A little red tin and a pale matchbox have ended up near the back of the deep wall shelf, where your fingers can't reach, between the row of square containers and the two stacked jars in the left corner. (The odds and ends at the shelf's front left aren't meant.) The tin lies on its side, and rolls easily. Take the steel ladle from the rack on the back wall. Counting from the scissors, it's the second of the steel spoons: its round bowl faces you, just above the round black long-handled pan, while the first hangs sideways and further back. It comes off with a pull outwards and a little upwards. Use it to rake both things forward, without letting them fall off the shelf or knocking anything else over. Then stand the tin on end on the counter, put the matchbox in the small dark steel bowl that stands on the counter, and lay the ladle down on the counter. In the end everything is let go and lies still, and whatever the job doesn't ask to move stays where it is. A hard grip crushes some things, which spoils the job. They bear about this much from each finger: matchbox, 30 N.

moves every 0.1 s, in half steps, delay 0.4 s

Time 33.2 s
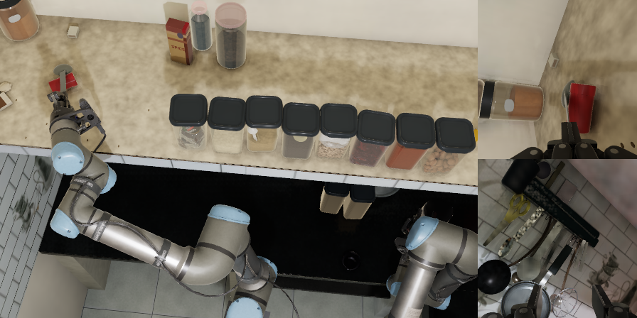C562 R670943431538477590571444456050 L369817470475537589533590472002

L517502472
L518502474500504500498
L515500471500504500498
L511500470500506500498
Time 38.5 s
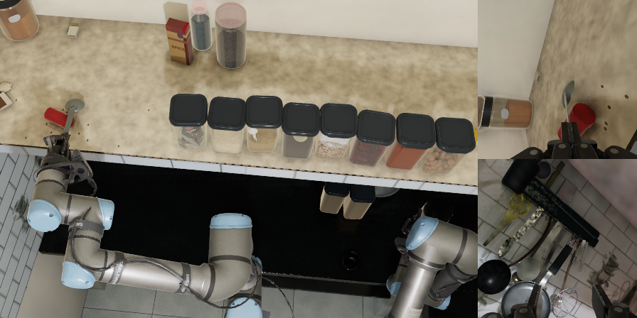C562 R670943431538477590571444456050 L375813438491538592528590466002

L505460557507492496498
L504474536505494496498
L500490516
L499500504
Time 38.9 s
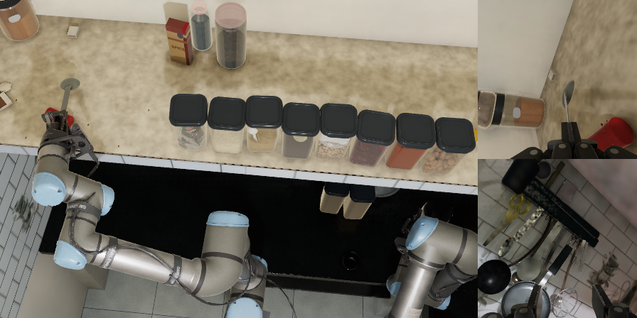C562 R670943431538477590571444456050 L375803453486535593534590472002

hold
hold
hold
L497504511
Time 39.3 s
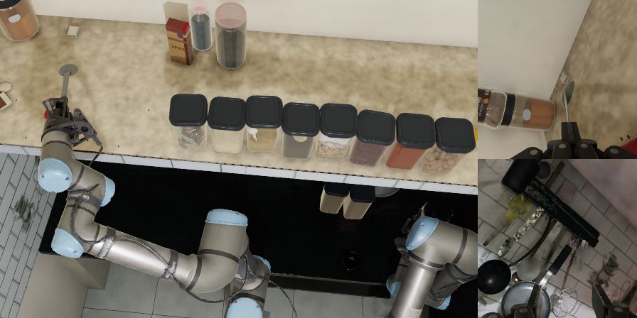C562 R670943431538477590571444456050 L375800456484533593535590474002

L490512540496496499498
L485522583491490496498
L484528623491482496498
L487528651495476495498
L495520663501474496498
L507512664507474496498
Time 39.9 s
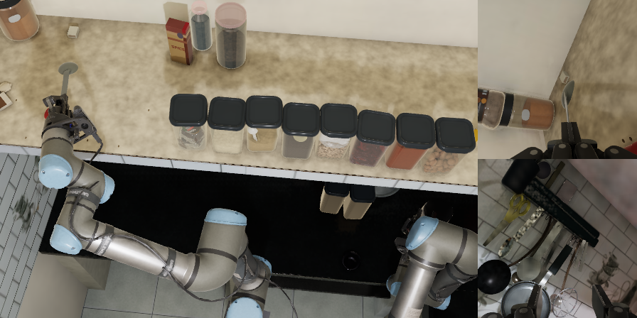C562 R670943431538477590571444456050 L374803466481537591537589472002

L518504649512476497498
L524500620514480496498
L519498578510486497498
L509500535506494498498
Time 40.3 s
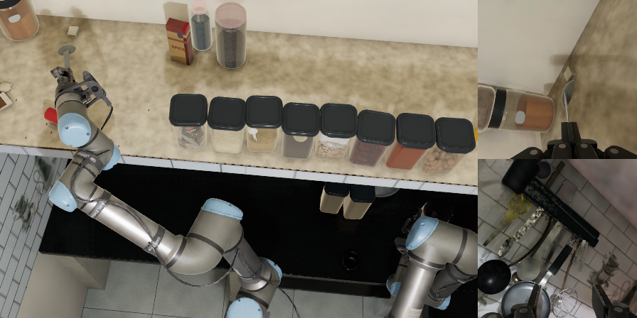C562 R670943431538477590571444456050 L374806495467536587543588480002

L502500508
hold
hold
L501496498
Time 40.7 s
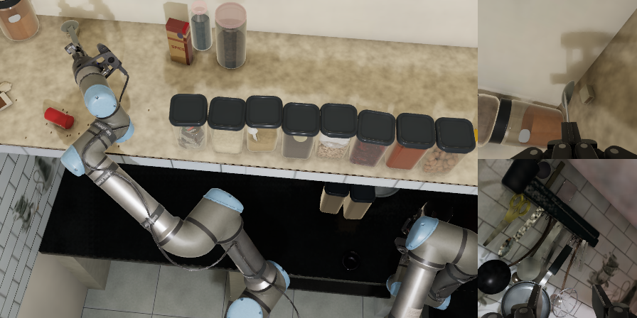C562 R670943431538477590571444456050 L377806508461532586546588488002

L501496498
hold
hold
hold
hold
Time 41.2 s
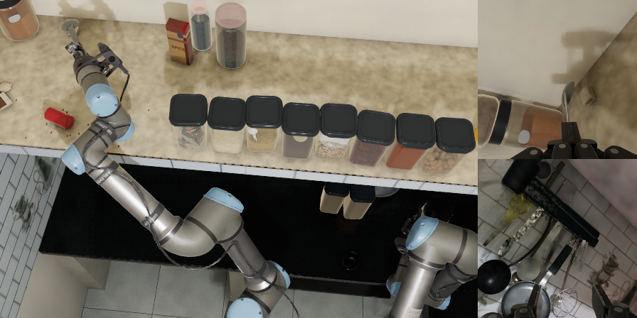C562 R670943431538477590571444456050 L377806508461532586546588488002

L488526518497506503498
L465572547492518508498
L456594560490522509498
L469564538493514506498
L491522513
hold
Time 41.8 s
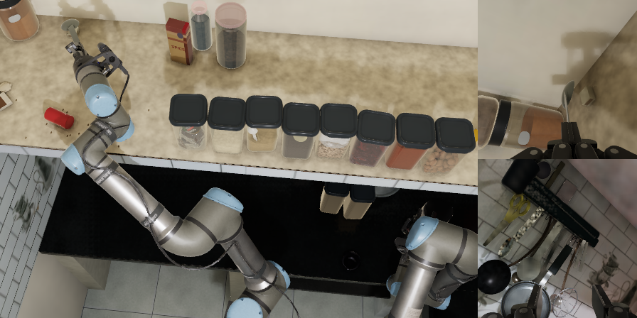C562 R670943431538477590571444456050 L373813512465533588542589483002

hold
hold
L498500486
L496494449495504497498
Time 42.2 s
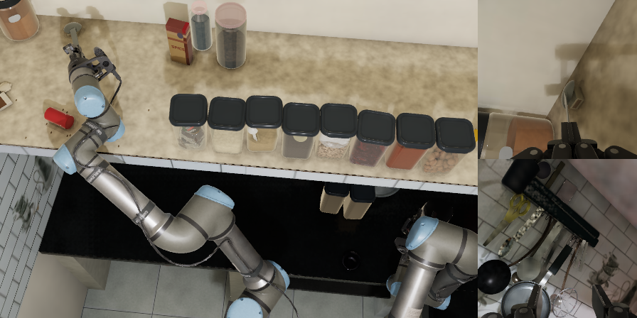C562 R670943431538477590571444456050 L371818516468534588540589480002

L501486396495508495498
L513482349492510494498
L531486324495510491498
L551490316497512490498
L567496326503512489498
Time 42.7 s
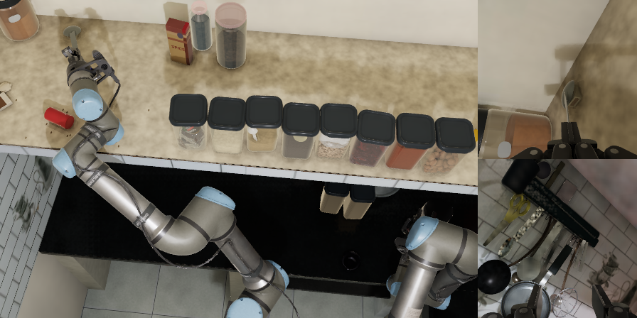C562 R670943431538477590571444456050 L371817507471537588541588477002

L573500349506510492498
L565504387507506494498
L543504430505504496498
L521502469
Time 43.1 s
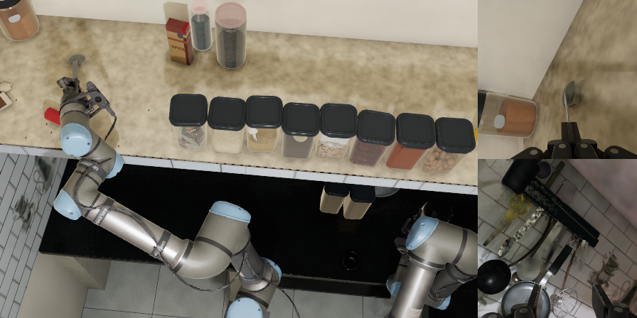C562 R670943431538477590571444456050 L378816474480540589544585472002

L504500493
hold
hold
hold
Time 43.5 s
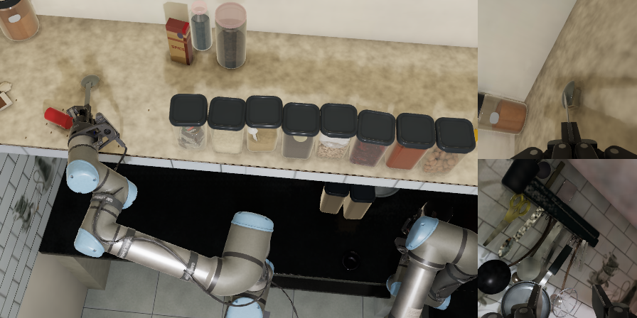C562 R670943431538477590571444456050 L387816459484537591546585474002

L501500489498498501498
L503498458496496499498
L512494416496494499498
L522490382496492499498
L536490366496492499498
L547492367496490499498
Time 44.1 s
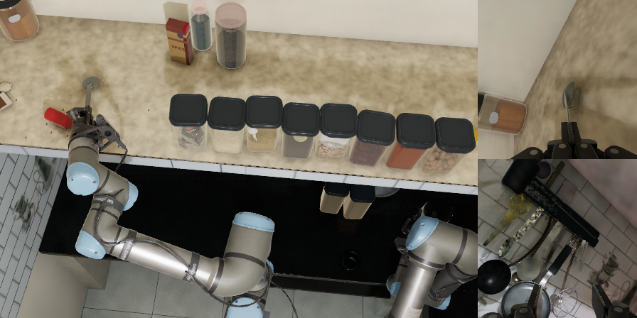C562 R670943431538477590571444456050 L388816454482539591547584473002

L556496379498490499498
L556500402500490500498
L547502429502492499498
L532502458
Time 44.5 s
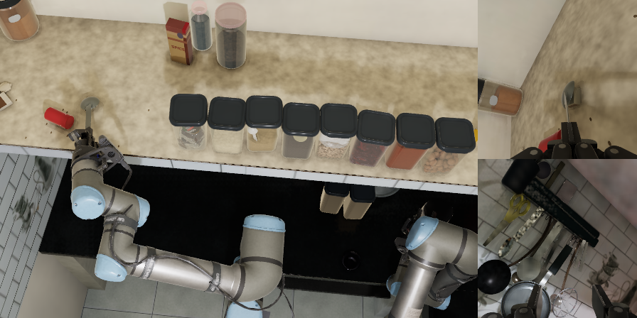C562 R670943431538477590571444456050 L395815431478541588549583473002

L514500482
L503500495
hold
hold
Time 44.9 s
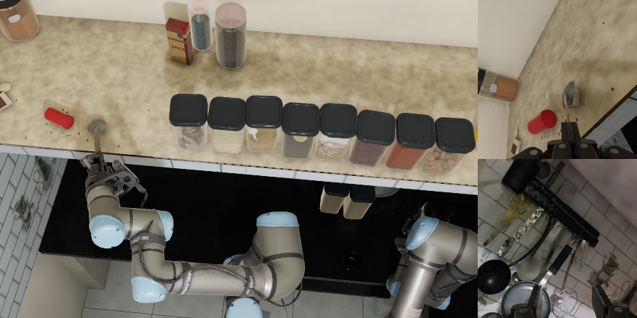C562 R670943431538477590571444456050 L402815418474541587550583476002

hold
L500484500
L500454500
L500444500
L498466501
L498492501
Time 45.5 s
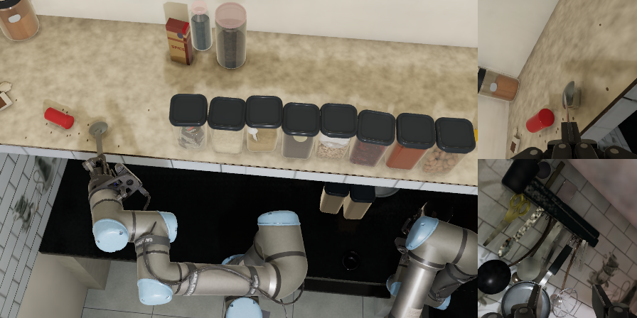C562 R670943431538477590571444456050 L403813418474541587550583476002

hold
hold
hold
L471486471495494512498
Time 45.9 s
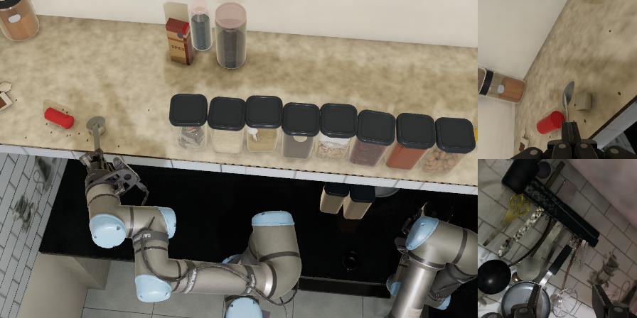C562 R670943431538477590571444456050 L402807418474541587550583476002

L409456401480480534498
L359428333465470553498
L375434337465472545498
L436466412479486522498
L483492476493496506498
hold
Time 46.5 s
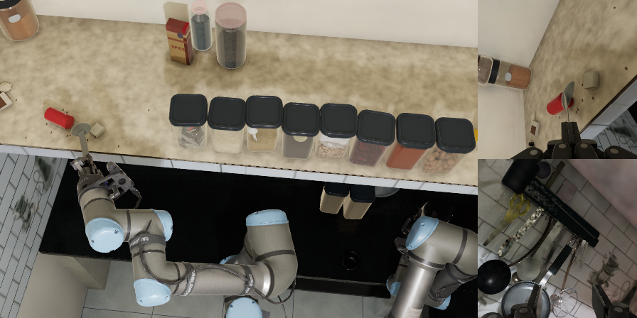C562 R670943431538477590571444456050 L386799399454544577535589470002

hold
hold
L476538494499502490498
L422636488497508468498
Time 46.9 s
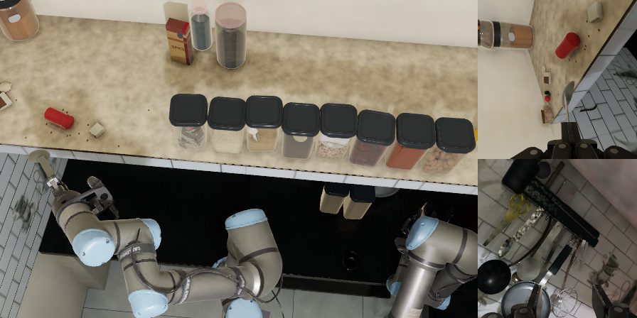C562 R670943431538477590571444456050 L381796392448546572530589466002

L374760487494516439498
L409704494494514454498
L431728504492520448498
L456736514492524448498
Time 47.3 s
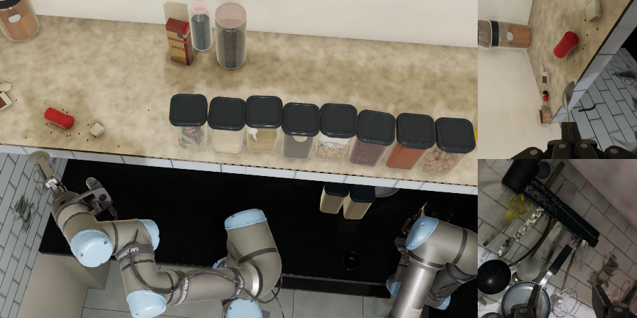C562 R670943431538477590571444456050 L372811391457553573540584464002

L464702514494520456498
L491612511497512474498
L497538505499504490498
L499530502498504492498
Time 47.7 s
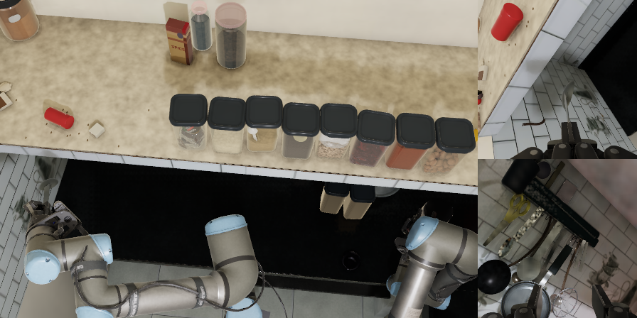C562 R670943431538477590571444456050 L360851391484565574559566454002

L500500500
hold
hold
hold
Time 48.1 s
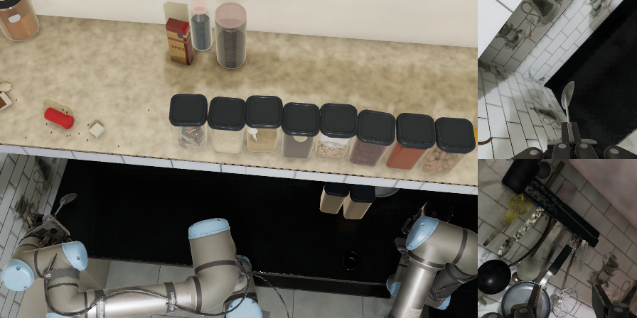C562 R670943431538477590571444456050 L358865392495568574564559450002

L494514502502502499498
L480550512503506495498
L461606525506514490498
L448664543510522483498
L446718560513528478498
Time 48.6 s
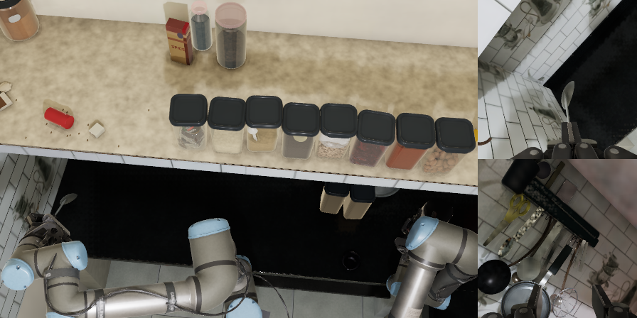C562 R670943431538477590571444456050 L358866393496567574563559450002

L459764578515532473498
L484802592517534471498
L498700561513522480498
L522712566513522480498
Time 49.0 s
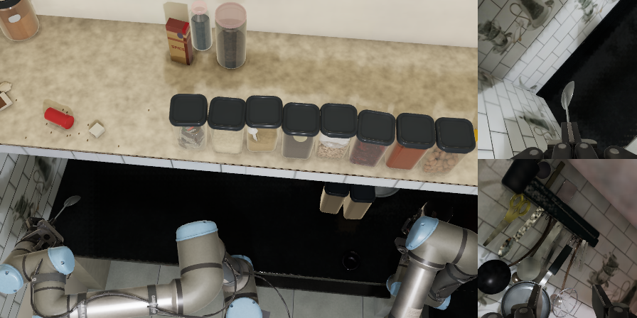C562 R670943431538477590571444456050 L349898401515562577562555444002

L553754581518526474498
L551722571515522477498
L575716569515520477498
L612740575516522475498
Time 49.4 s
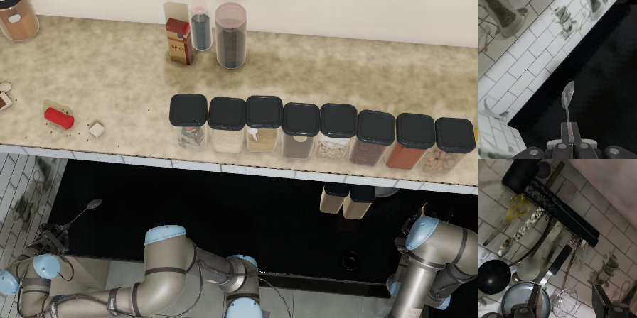C562 R670943431538477590571444456050 L348934412532553578561552440002

L603710565515518477498
L619688555513516478498
L647694551514516475498
L631666545513514480498
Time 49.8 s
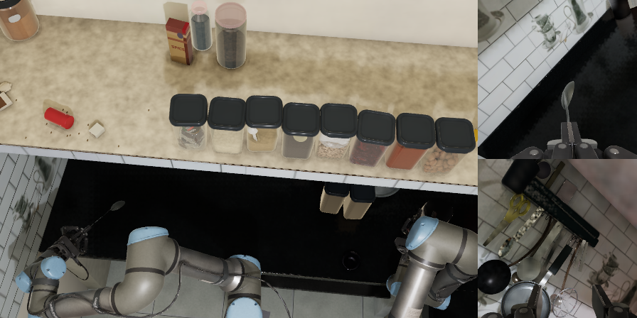C562 R670943431538477590571444456050 L366987429555535576559548435002

L629638533512510482498
L640634528509510481498
L674656529510512476498
L635608517508508483498
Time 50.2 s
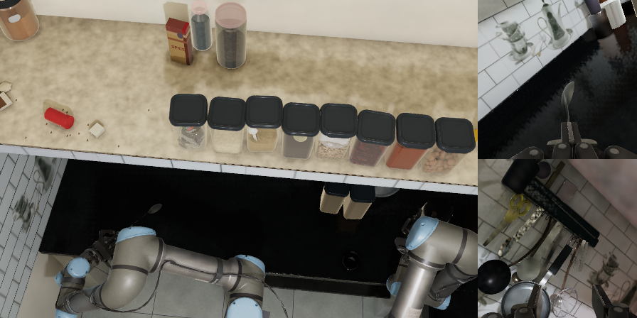C562 R670943431538477590571444456050 L387999437565522573560545434002

L585564508506504490498
L538526502
L508506500
hold
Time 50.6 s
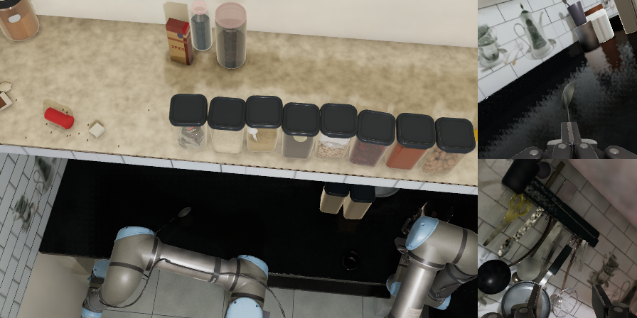C562 R670943431538477590571444456050 L415999441571509570561542433002

hold
hold
L501500502500500500540
L500500500500500500540
